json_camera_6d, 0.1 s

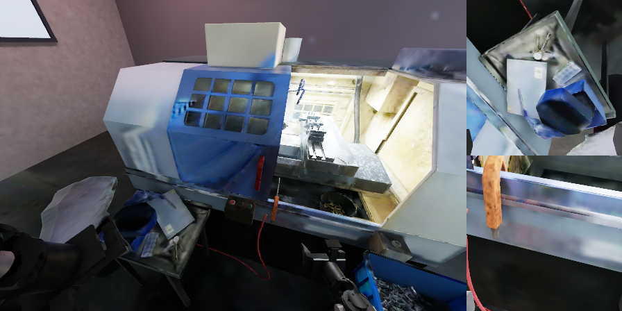R 312 348 604, 1 -23 97, 100 -1 -1, 89. L -252 217 310, 5 57 82, -72 59 -37, 89. Base. Head 0 36. Camera 562, 0 -82 -58
{"right": {"position": [0.312, 0.348, 0.604], "rotation": [-0.007, -0.973, -0.230, 1.000, -0.005, -0.009], "gripper": 0.089}, "left": {"position": [-0.252, 0.217, 0.310], "rotation": [0.690, 0.574, -0.441, -0.722, 0.586, -0.368], "gripper": 0.089}, "base": [0.000, 0.000, 0.000], "head": [0.000, 0.620]}

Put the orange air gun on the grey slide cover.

{"right": {"position": [0.312, 0.348, 0.604], "rotation": [-0.007, -0.973, -0.230, 1.000, -0.005, -0.009], "gripper": 0.089}, "left": {"position": [-0.252, 0.217, 0.310], "rotation": [0.690, 0.574, -0.441, -0.722, 0.586, -0.368], "gripper": 0.090}, "base": [0.009, 0.003, 0.014], "head": [0.000, 0.620]}
